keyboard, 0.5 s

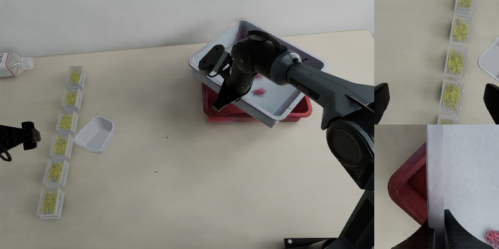R 121 598 428, -3 97 25, 66 -17 73, 6. L -377 539 264, -8 89 45, 98 -1 18, 99. Camera 721, 1 87 49, 100 -1 0

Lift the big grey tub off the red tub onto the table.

R> w1 x6
